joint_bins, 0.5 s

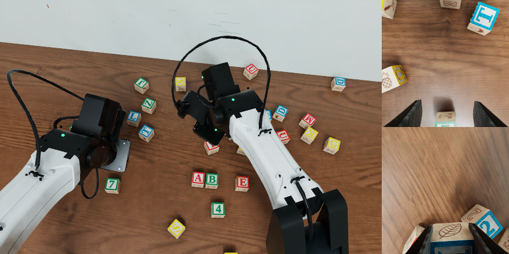R joints 25 138 122 -50 -4 -41, 512 -10 70, 33 21 -92, 88 -44 21, 29. L joints -10 100 70 -37 -3 -4, 397 199 102, 39 0 -92, -6 -100 -3, 46. Camera 134 9 777, 46 3 -89, 11 -99 3

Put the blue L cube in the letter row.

121 86 64 126 106 86 50 125 184 208 86 133 154 130
